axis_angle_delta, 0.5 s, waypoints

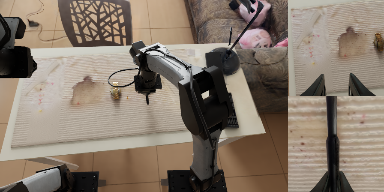R 346 -54 42, -3 -1 -100, 9 -100 0, 11. L 282 278 323, 50 1 -87, 1 -100 0, 29. Camera 3 -2 728, 43 -5 -90, -2 -100 5

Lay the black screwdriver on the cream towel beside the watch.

right position: 0.4 -0.3 -1.5; rotation: -0.23 -0.67 -0.70 2.2; gripper: 0.0
left position: 0.0 0.0 0.0; rotation: 0.44 0.83 0.35 0.1; gripper: 3.0
